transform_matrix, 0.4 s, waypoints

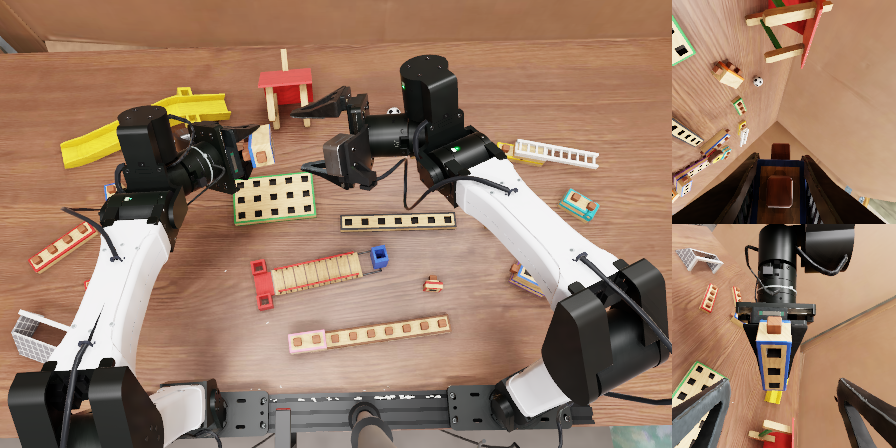R 362 71 289, 9 97 -22, 62 11 78, 73. L 403 155 227, 65 -62 -45, 65 13 75, 31. Camera 27 32 872, 34 0 -94, -2 -100 -1
right matrix: -0.781 0.617 0.095 0.362 0.208 0.114 0.971 0.071 0.588 0.779 -0.217 0.289; gripper: 0.073
left matrix: 0.406 0.646 0.646 0.403 0.775 0.131 -0.619 0.155 -0.485 0.752 -0.447 0.227; gripper: 0.031

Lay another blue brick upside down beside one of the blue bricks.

right matrix: -0.760 0.647 0.056 0.360 0.181 0.129 0.975 0.075 0.624 0.751 -0.216 0.277; gripper: 0.074
left matrix: 0.422 0.653 0.629 0.399 0.755 0.131 -0.643 0.148 -0.502 0.746 -0.438 0.229; gripper: 0.000
